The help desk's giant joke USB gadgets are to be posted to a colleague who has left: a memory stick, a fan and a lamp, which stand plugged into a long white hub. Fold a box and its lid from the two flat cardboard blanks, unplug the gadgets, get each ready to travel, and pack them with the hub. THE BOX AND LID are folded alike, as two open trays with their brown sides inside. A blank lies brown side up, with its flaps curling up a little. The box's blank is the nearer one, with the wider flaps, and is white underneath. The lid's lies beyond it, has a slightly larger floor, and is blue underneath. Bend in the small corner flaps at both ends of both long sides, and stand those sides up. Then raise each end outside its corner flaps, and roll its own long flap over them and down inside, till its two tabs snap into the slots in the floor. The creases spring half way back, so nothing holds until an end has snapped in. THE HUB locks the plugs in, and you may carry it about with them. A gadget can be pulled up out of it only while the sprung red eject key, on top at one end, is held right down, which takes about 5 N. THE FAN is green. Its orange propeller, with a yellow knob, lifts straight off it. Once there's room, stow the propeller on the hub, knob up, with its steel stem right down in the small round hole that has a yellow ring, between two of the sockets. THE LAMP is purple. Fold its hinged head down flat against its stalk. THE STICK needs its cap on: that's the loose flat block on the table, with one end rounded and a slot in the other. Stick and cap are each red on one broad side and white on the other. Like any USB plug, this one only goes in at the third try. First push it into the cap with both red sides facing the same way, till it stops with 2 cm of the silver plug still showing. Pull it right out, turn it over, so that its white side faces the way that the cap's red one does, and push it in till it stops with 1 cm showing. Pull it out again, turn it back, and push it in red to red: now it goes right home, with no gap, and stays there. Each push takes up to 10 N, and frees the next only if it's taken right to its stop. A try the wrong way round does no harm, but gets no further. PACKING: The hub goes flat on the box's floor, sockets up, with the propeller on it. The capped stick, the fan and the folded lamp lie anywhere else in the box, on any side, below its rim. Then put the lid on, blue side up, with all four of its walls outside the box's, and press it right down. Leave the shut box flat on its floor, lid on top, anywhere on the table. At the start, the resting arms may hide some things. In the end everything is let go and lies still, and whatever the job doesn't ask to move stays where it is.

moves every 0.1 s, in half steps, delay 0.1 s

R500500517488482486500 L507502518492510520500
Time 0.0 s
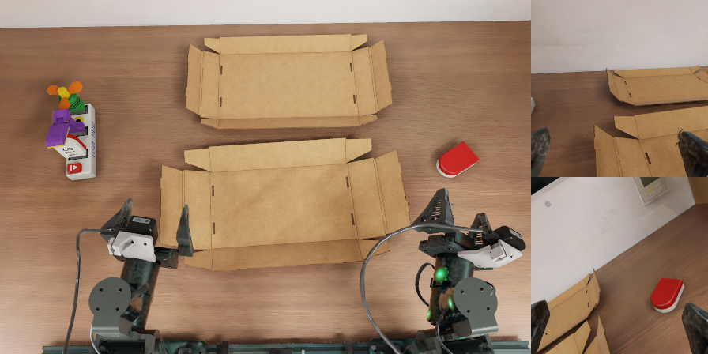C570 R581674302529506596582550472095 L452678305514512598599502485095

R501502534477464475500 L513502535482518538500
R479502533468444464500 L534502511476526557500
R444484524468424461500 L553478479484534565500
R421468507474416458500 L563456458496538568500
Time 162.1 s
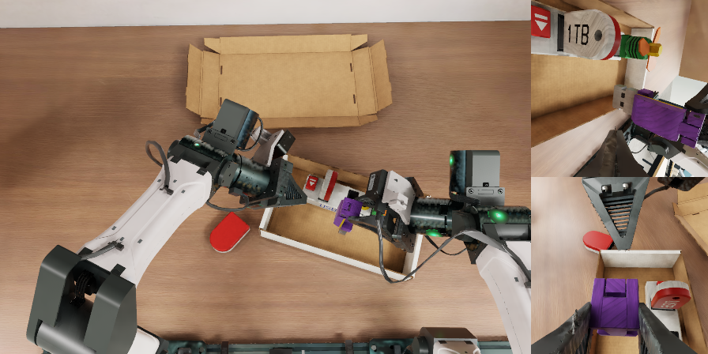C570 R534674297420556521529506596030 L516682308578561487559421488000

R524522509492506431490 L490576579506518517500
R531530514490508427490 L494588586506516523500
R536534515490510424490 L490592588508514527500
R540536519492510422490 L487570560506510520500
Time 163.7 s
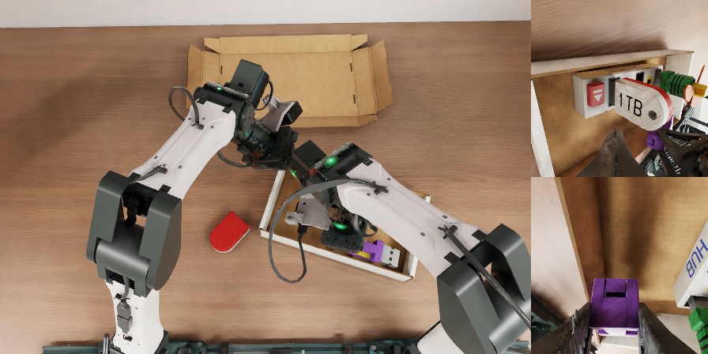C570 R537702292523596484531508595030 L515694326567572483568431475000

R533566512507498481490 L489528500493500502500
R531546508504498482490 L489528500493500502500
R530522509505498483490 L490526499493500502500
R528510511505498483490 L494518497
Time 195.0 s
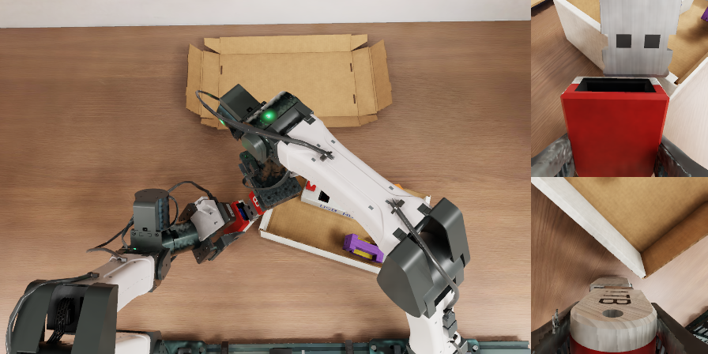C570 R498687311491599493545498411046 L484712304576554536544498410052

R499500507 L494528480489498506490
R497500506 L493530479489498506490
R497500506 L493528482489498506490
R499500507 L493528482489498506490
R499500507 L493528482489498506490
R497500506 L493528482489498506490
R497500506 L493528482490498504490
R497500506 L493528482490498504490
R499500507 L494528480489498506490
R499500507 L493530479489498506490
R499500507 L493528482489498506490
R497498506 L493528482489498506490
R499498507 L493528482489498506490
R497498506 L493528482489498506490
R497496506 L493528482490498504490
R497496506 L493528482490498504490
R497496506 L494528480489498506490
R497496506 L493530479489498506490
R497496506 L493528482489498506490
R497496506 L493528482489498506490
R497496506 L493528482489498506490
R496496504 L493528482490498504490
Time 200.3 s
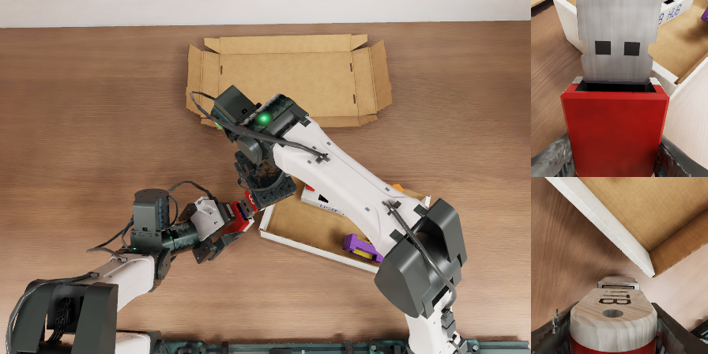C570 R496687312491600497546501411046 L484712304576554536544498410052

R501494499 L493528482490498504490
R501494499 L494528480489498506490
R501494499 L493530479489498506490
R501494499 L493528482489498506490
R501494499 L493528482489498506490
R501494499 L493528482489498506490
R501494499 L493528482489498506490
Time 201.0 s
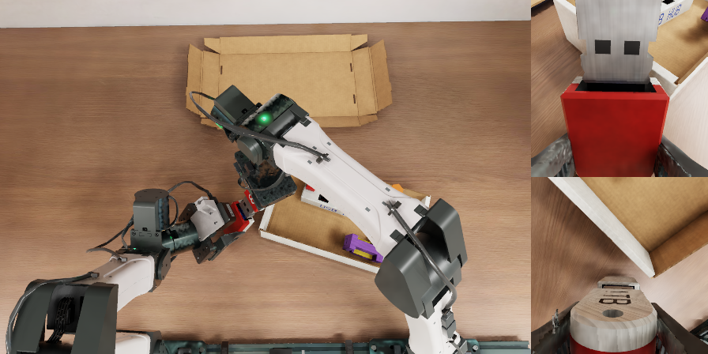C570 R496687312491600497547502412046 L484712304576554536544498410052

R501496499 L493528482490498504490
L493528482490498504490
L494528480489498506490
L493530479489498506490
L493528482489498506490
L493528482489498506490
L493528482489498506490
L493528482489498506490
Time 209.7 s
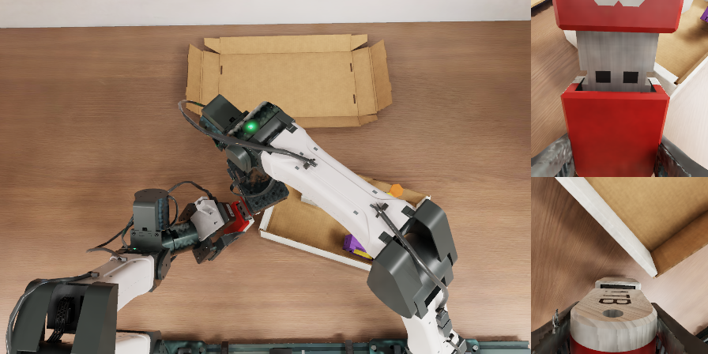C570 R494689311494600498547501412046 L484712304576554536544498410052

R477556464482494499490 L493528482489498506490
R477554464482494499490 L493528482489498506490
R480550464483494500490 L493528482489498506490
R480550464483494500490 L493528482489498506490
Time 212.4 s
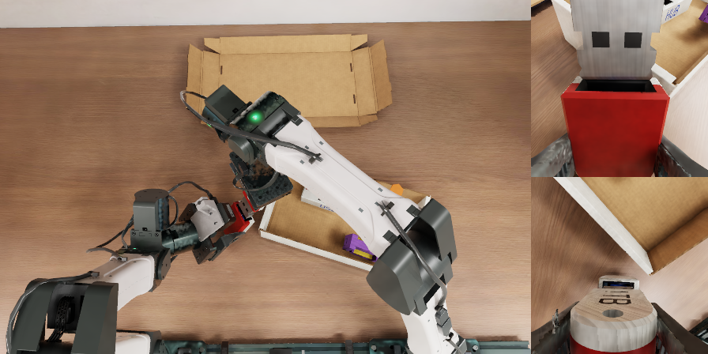C570 R495685312495600497548500412046 L484712304576554536544497410052

R511478508 L491528483490496507490
R513478510 L491528483490496507490
R513478510506502503490 L490528482490496507490
R512480511506502503490 L490528482490496507490
R513480510 L491528483490496507490
R511480508 L491528483490496507490
R513480507 L491528483490496507490
R513480507 L491528483490496507490
R513480507 L491528483490496507490
R513480507 L490528482490496507490
R513480507 L490528482490496507490
R510480507 L491528483490496507490
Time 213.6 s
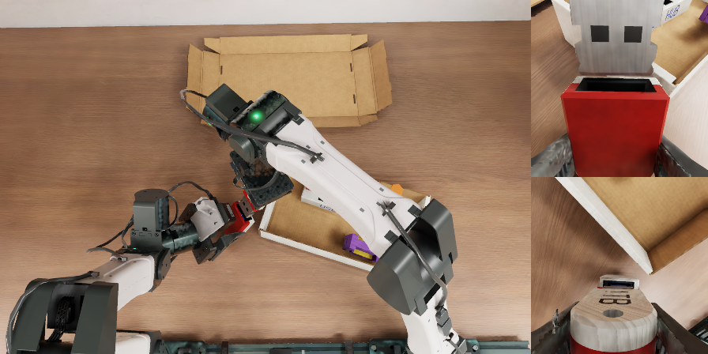C570 R496685312494600497548500412046 L484712304576554536544497410052

R509482506 L491528483490496507490
R509482506 L491528483490496507490
R509482506 L491528483490496507490
R509484506 L491528483490496507490
R509482506 L490528482490496507490
R509484506 L490528482490496507490
R509484506 L491528483490496507490
R509484506 L491528483490496507490
R509484506 L491528483490496507490
R510484504 L491528483490496507490
R507486504 L491528483490496507490
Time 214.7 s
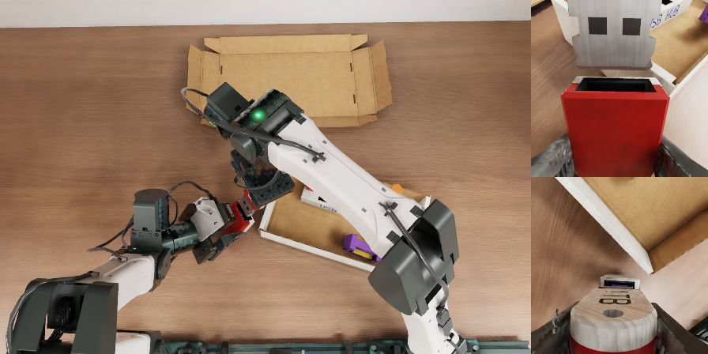C570 R496684312494600498548501412046 L484712304576554536544497410052

R507488504520466511490 L491528483490496507490
R506488506537432519490 L490528482490496507490
R511486500548406522490 L490528482490496507490
R515488495555392517490 L491528483490496507490
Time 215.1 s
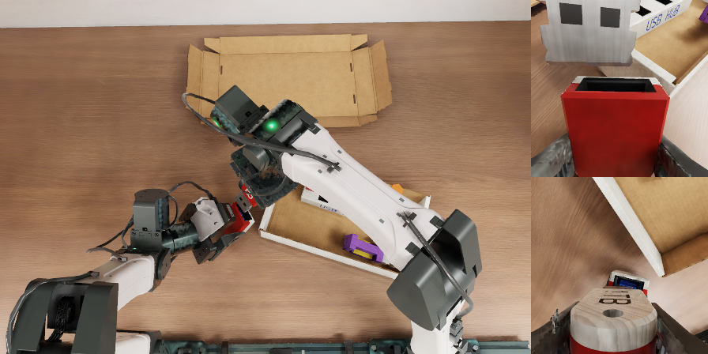C570 R494682314480597512565523428046 L484712304576554536544497410052

R517498494557386513490 L491528483490496507490
R517506491555382512490 L491528483490496507490
R513510490557380513490 L490528482490496507490
R507508487558378515490 L491528483490496507490
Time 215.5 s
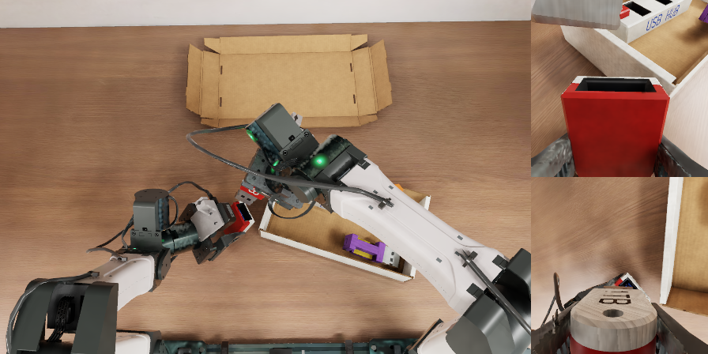C570 R496680315457587526586548483046 L484712304576554536544497410052

R503506483560376516490 L491528483490496507490
R497504480561374520490 L491528483490496507490
R493502476563372524490 L491528483490496507490
R490500473563372527490 L491528483490496507490
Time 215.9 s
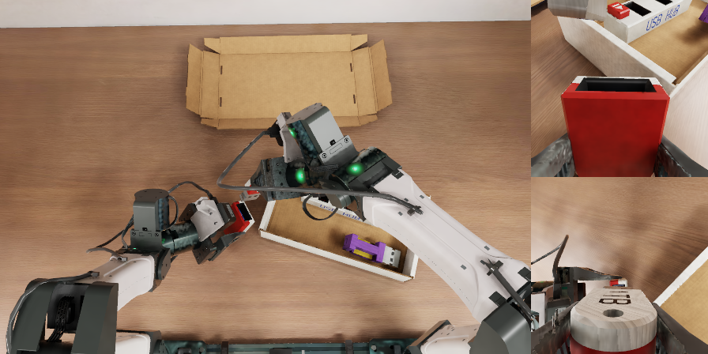C570 R498680315436575519573551546046 L484712304576554536544497410052

R487498473566370530490 L490528482490496507490
R484504476564370531490 L490528482490496507490
R483502480566370536490 L491528483490496507490
R480486489571370544490 L491528483490496507490
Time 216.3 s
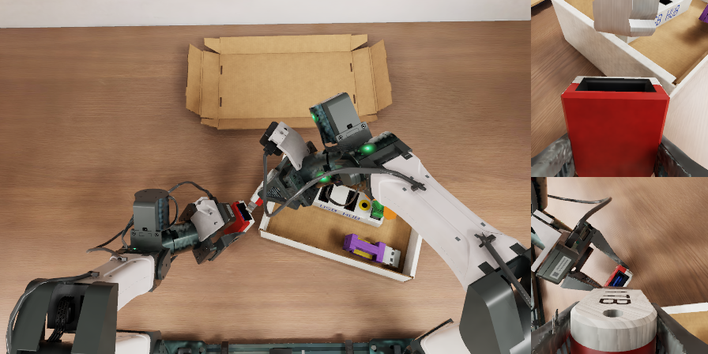C570 R498682312425566491525541588046 L484712304576554536544497410052

R480478495576370551490 L491528483490496507490
R480480500579372557490 L491528483490496507490
R482486507565406551490 L490528482490496507490
R485492513549438542490 L490528482490496507490
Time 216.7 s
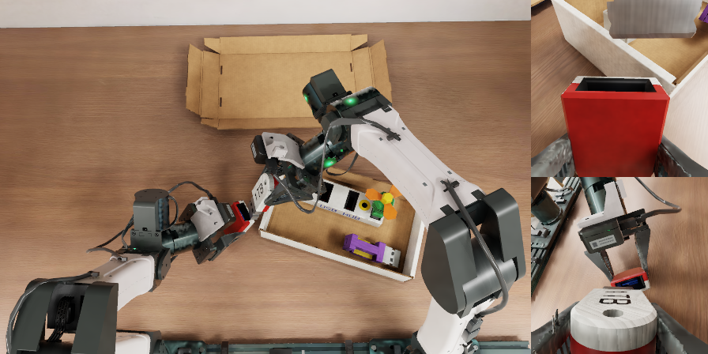C570 R498681310428560466473521594046 L484712304576554536544497410052

R489496512532466531490 L491528483490496507490
R492496509514484520490 L491528483490496507490
R493498504503492514490 L491528483490496507490
R494500506496498510490 L491528483490496507490
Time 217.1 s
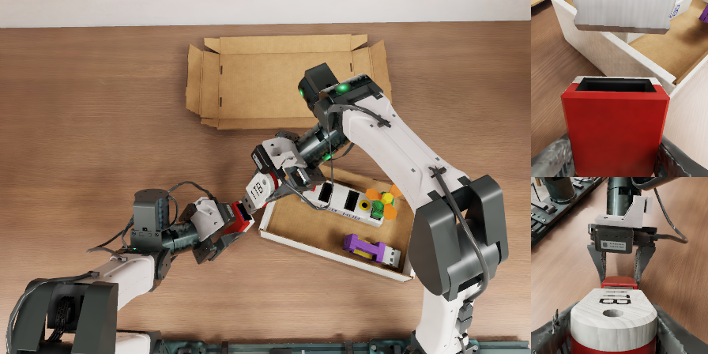C570 R497679310428558461452499588046 L484712304576554536544497410052

R496504504494500509490 L491528483490496507490
R496504504493502507490 L491528483490496507490
R494504503492502506490 L490528482490496507490
R494504503492502506490 L490528482490496507490
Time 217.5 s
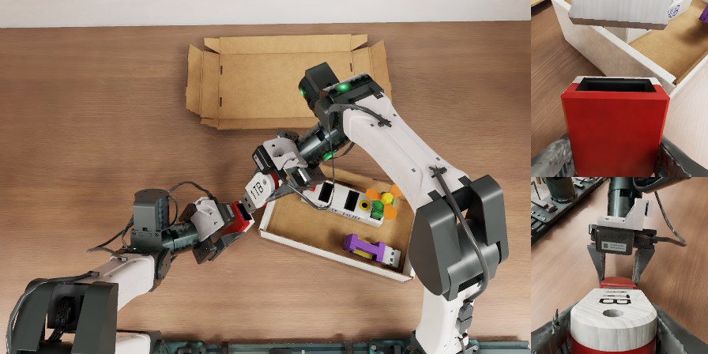C570 R497679311428558461451498587046 L484712304576554536544497410052

R494504503492502506490 L491528483490496507490
R494504503492502506490 L491528483490496507490
R496504501492502506490 L491528483490496507490
R496504501492502506490 L491528483490496507490
R497506503490502504490 L490528482490496507490
R497506503492502503490 L490528482490496507490
R496506504493502504490 L491528483490496507490
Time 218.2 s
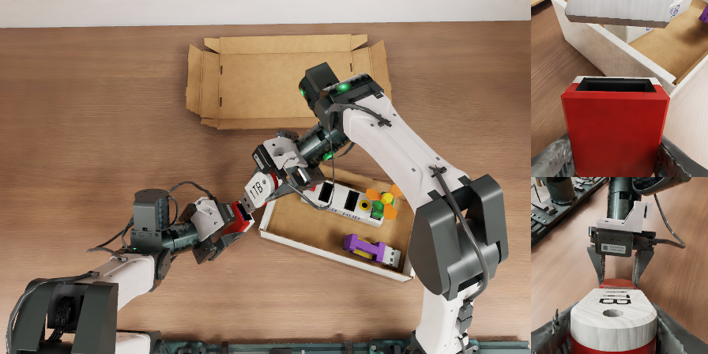C570 R497679311427557461451498587046 L484712304576554536544497410052

R497504503494500503490 L491528483490496507490
R497504503494500503490 L491528483490496507490
R497504503494500503490 L491528483490496507490
R497504503494502503490 L491528483490496507490
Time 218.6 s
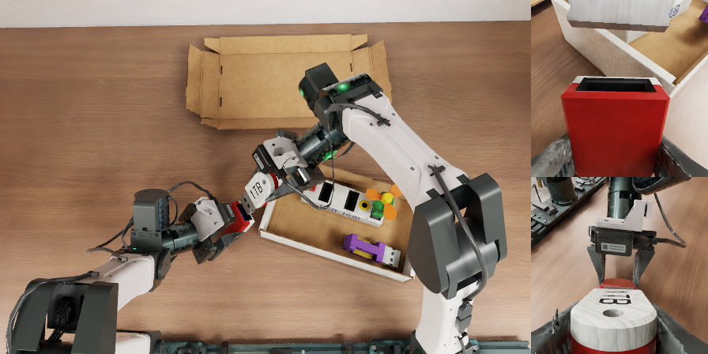C570 R497679311427556460451498587046 L484712304576554536544497410052

R496502504494502503490 L491528483490496507490
R497502503494502503490 L490528482490496507490
R497502503494502503490 L490528482490496507490
R497502503494502503490 L491528483490496507490
R493508502494502503490 L491528483490496507490
R492514500494502503490 L491528483490496507490
R490518499494502503490 L491528483490496507490
R490524493493502502490 L491528483490496507490
R490528487489502500490 L490528482490496507490
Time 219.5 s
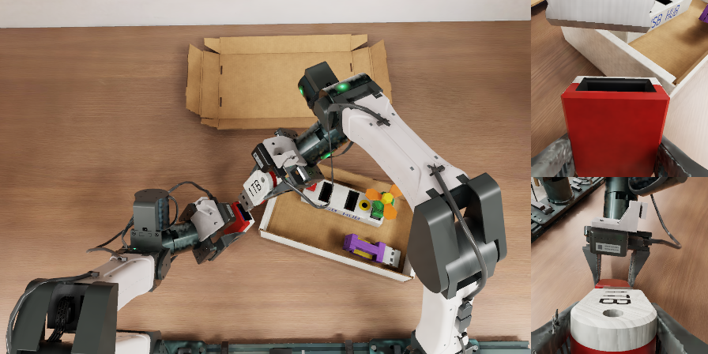C570 R496680312426556462452495587046 L484712304576554536544497410052

R493528485487502499490 L490528482490496507490
R494522486489500497490 L491528483490496507490
R494518486490500499490 L491528483490496507490
R494518486490500499490 L491528483490496507490
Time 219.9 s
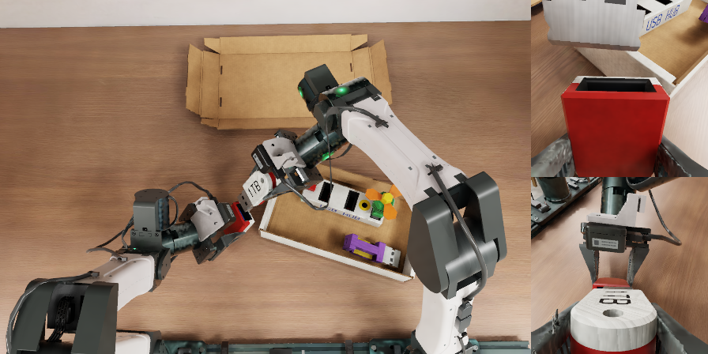C570 R496681312426556462452496588046 L484712304576554536544497410052

R494518486490500499490 L491528483490496507490
R494516486490500499490 L491528483490496507490
R494516486490500499490 L490528482490496507490
R494516486490500499490 L491528483490496507490
R494516486490500499490 L491528483490496507490
R494516486490500499490 L491528483490496507490
R494516486490500499490 L490528482490496507490
R494516486490498499490 L490528482490496507490
R494516486490498499490 L491528483490496507490
R494516486492498500490 L491528483490496507490
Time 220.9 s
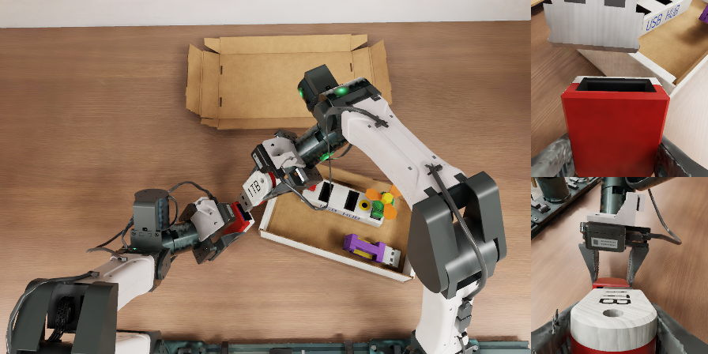C570 R496682312426556462453496588046 L484712304576554536544497410052

R494514489492498500490 L491528483490496507490
R494512486492498500490 L491528483490496507490
R494512486492498500490 L491528483490496507490
R494512489493498499490 L490528482490496507490
R494512489493498499490 L490528482490496507490
R494512489494500500490 L491528483490496507490
R494512489494500500490 L491528483490496507490
R494512486492498500490 L491528483490496507490
R495512485492498500490 L491528483490496507490
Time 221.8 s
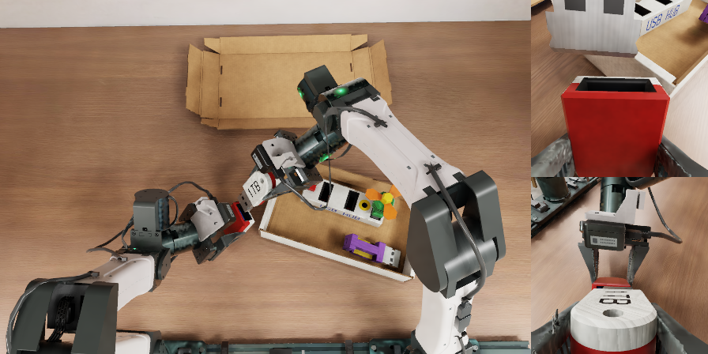C570 R496682312426556462453496588046 L484712304576554536544497410052

R494510486492498500490 L491528483490496507490
R494510486492498500490 L491528483490496507490
R496510487492498500490 L490528482490496507490
R494510489493498499490 L490528482490496507490
R494510489493500499490 L491528483490496507490
R494510489493500499490 L491528483490496507490
R494510486493498499490 L491528483490496507490
R494510486492498500490 L491528483490496507490
R496510487492498500490 L491528483490496507490
R494510489493498499490 L490528482490496507490
R494510489493498499490 L490528482490496507490
R494510489493500499490 L491528483490496507490
R494510489493500499490 L491528483490496507490
R497514486490502499490 L491528483490496507490
R500518483486504497490 L491528483490496507490
R503522483484506496490 L491528483490496507490
R504520484484508496490 L490528482490496507490
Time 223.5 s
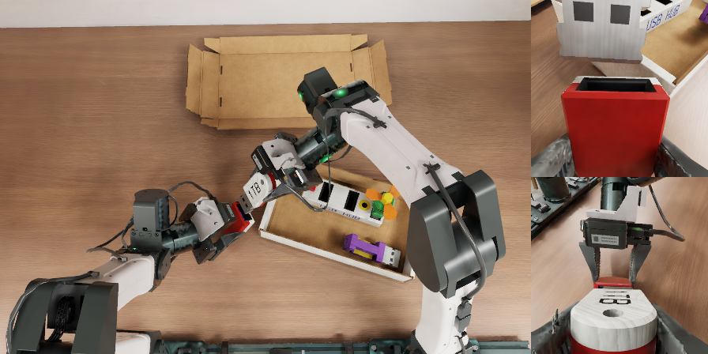C570 R496683312426555462454499589046 L484712304576554536544497410052

R501514487487506496490 L490528482490496507490
R501506487490504499490 L491528483490496507490
R498502490492502500490 L491528483490496507490
R498502490494502500490 L491528483490496507490
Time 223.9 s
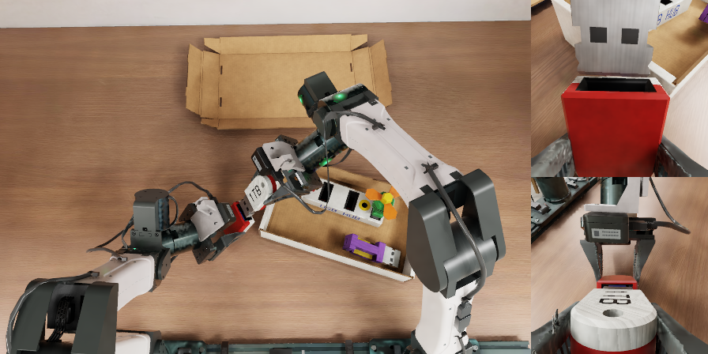C570 R496685311426555462455503589046 L484712304576554536544497410052

R498502490494502500490 L491528483490496507490
R498502490494502500490 L491528483490496507490
R500502489494502500490 L491528483490496507490
R500502489 L490528482490496507490
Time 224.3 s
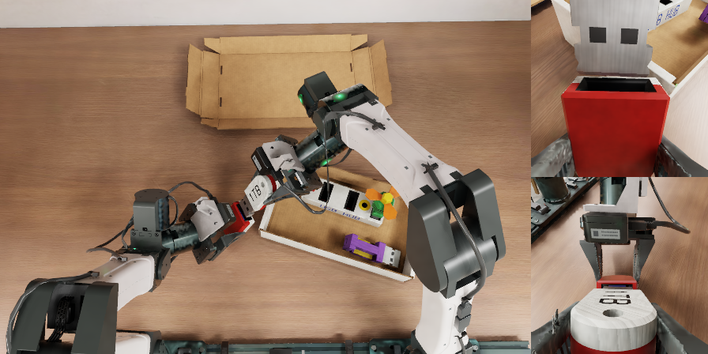C570 R496685311426555462456503590046 L484712304576554536544497410052

R500502489 L490528482490496507490
R500500492 L491528483490496507490
R500500489 L491528483490496507490
R500500489 L491528483490496507490
R500500489 L491528483490496507490
R498500490 L491528483490496507490
R498500490 L490528482490496507490
R500498492 L490528482490496507490
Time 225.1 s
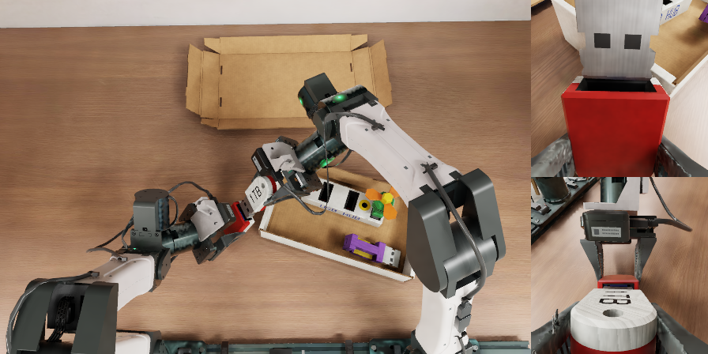C570 R496686311426555461456504590046 L484712304576554536544497410052

R498496493 L491528483490496507490
R498496493 L491528483490496507490
R498496493 L491528483490496507490
R498496493 L490528482490496507490
R498496493 L491528483490496507490
R498496493 L491528483490496507490
R498496493 L491528483490496507490
R500494494 L491528483490496507490
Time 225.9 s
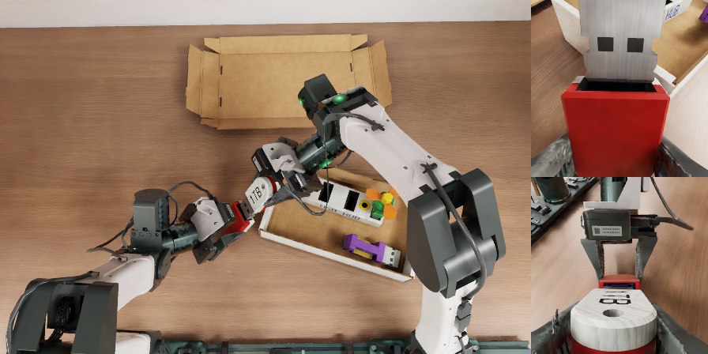C570 R496686310426555461457505590046 L484712304576554536544497410052

R499494496 L491528483490496507490
R499492499 L491528483490496507490
R499494499 L490528482490496507490
R499494499 L490528482490496507490
R499494499 L491528483490496507490
R499494499 L491528483490496507490
R499494499 L491528483490496507490
R499494499 L491528483490496507490
R499496499 L491528483490496507490
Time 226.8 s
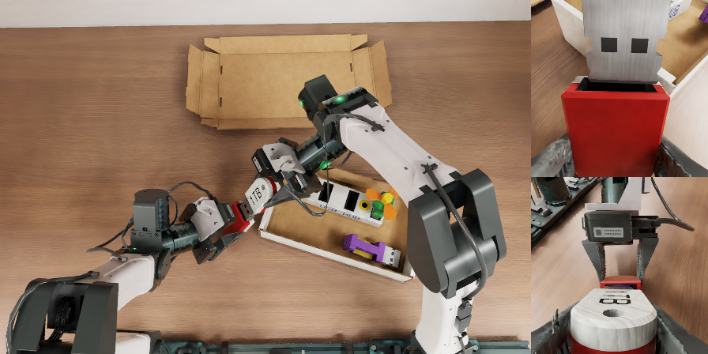C570 R496686310426555461457505590046 L484712304576554536544497410052

L490528482490496507490
L490528482490496507490
L491528483490496507490
L491528483490496507490
L491528483490496507490
L491528483490496507490
L491528483490496507490
L490528482490496507490
L490528482490496507490
R500500500501498501490 L491528483490496507490
R500500503501496501490 L491528483490496507490
R499500504503494503490 L491528483490496507490
R499500507506492503490 L491528483490496507490
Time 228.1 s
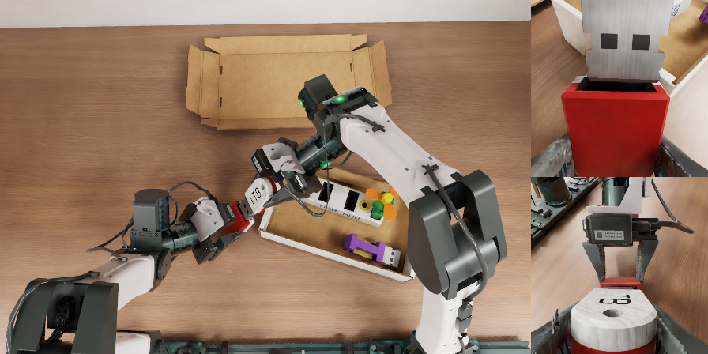C570 R496685310426554461456505590046 L484712304576554536544497410052

R497500509506494503490 L491528483490496507490
R497502511506496503490 L491528483490496507490
R496506510 L490528482490496507490
R497506509 L490528482490496507490
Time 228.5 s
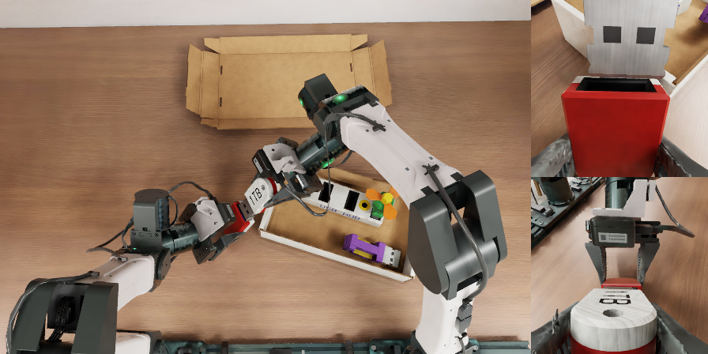C570 R496685310426554460455503589046 L484712304576554536544497410052

R497506509 L491528483490496507490
R499506507 L491528483490496507490
R497506509 L491528483490496507490
R497506509 L490528482490496507490
R497506509 L491528483490496507490
R497506509 L491528483490496507490
R499506507 L491528483490496507490
R497506509 L490528482490496507490
R499508507 L491528483490496507490
R500508506 L491528483490496507490
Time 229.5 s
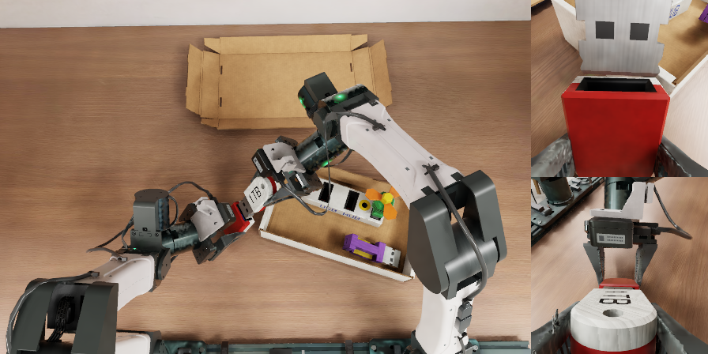C570 R496684310426554461454501589046 L484712304576554536544497410052

R499508504 L491528483490496507490
R499508504 L490528482490496507490
R499508504 L491528483490496507490
R499508504 L491528483490496507490
R499508504 L491528483490496507490
R500508503 L490528482490496507490
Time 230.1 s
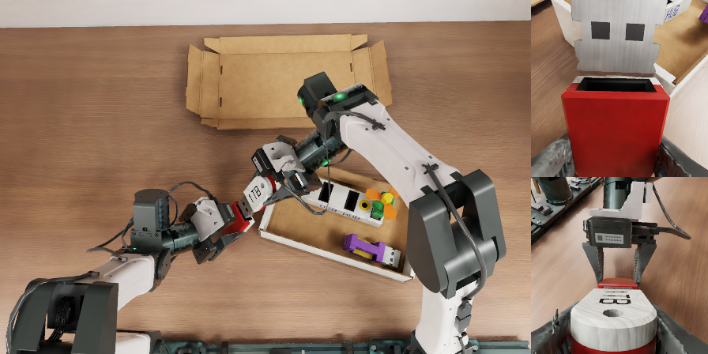C570 R496685311426554461454501589046 L484712304576554536544497410052

R501504501 L490528482490496507490
L491528483490496507490
L491528483490496507490
L491528483490496507490
R503506497496500499490 L491528483490496507490
R504512496 L491528483490496507490
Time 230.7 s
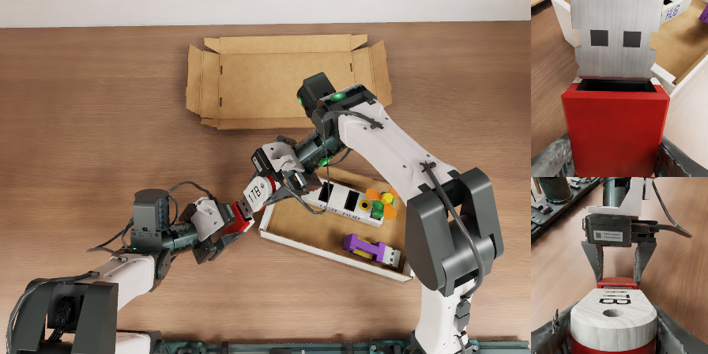C570 R496685311426554460454502589046 L484712304576554536544497410052

R500514497496498499490 L491528483490496507490
R497514497 L490528482490496507490
R493514499 L490528482490496507490
R489510497499498499490 L491528483490496507490
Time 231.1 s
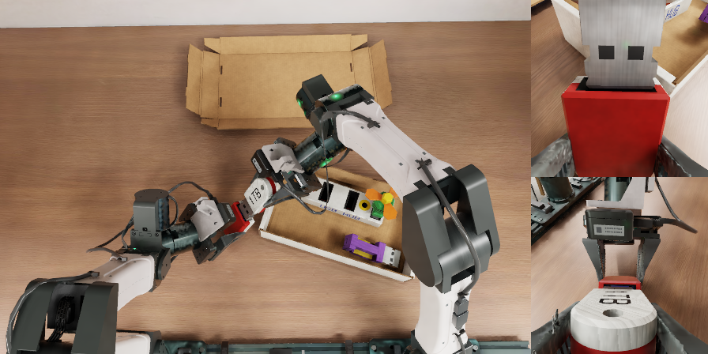C570 R496687310427554459453504588046 L484712304576554536544497410052

R487510496499496499490 L491528483490496507490
R487514496 L491528483490496507490
R490512496 L491528483490496507490
R493506496 L491528483490496507490
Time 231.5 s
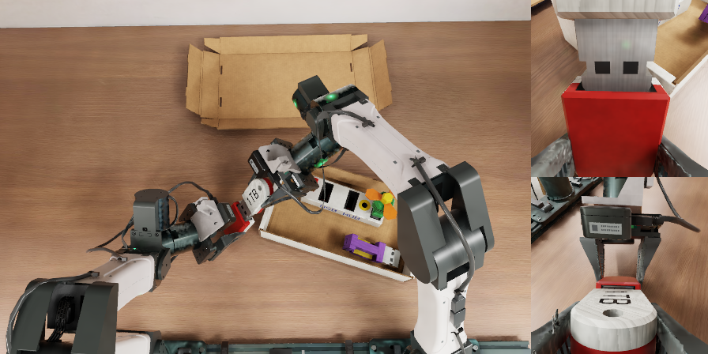C570 R495688310427554458452505588046 L484712304576554536544497410052

R494504494 L490528482490496507490
R494504494 L490528482490496507490
R494504494 L491528483490496507490
R494504494 L491528483490496507490
R494504494 L491528483490496507490
R494504494 L491528483490496507490
R496504496 L491528483490496507490
R496504496 L490528482490496507490
R496504496 L491528483490496507490
R496504496 L491528483490496507490
R497502497 L491528483490496507490
R499502496 L491528483490496507490
R497502497 L490528482490496507490
R497502497 L490528482490496507490
R497502497 L491528483490496507490
R497502497 L491528483490496507490
R497502497 L491528483490496507490
R497502497 L491528483490496507490
R499502496 L490528482490496507490
L491528483490496507490
L491528483490496507490
L491528483490496507490
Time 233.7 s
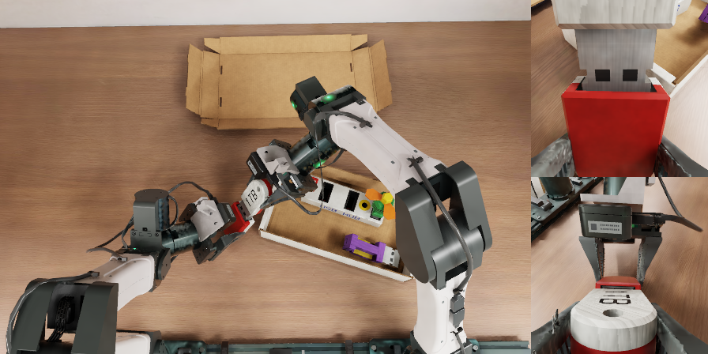C570 R494689310428555457452505587046 L484712304576554536544497410052

R501506496 L491528483490496507490
R504512493503504500490 L491528483490496507490
R504520490 L490528482490496507490
R505522489501502496490 L490528482490498507490
R510516490500502494490 L491528483490498507490
R508520489500502492490 L491528483490498507490
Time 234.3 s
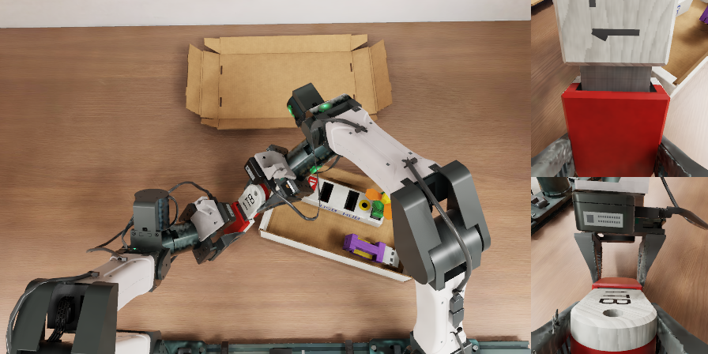C570 R492693309427554458452503588046 L484712304576554536544497410052

R508524486498502490490 L491528483490498507490
R507532484498500487490 L491528483490498507490
R507532484500500489490 L491528483492498506490
R507538481498498487490 L491528483492498506490
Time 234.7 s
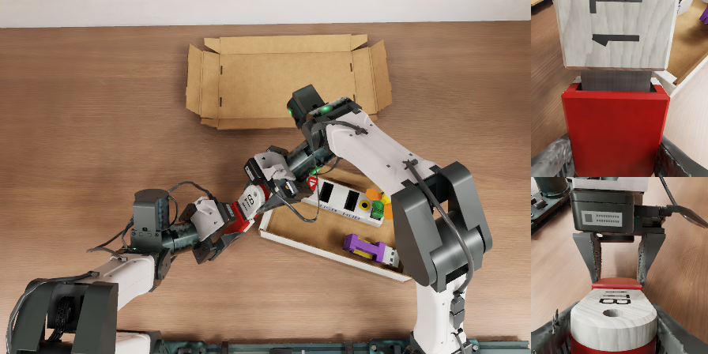C570 R492693309426553459453504588046 L484712304576554536544497410052

R505544480497498486490 L493528482490498507490
R505548480497496486490 L493528482490498507490
R505554477497496483490 L491528483492498509490
R504558476497496483490 L491528483492498509490
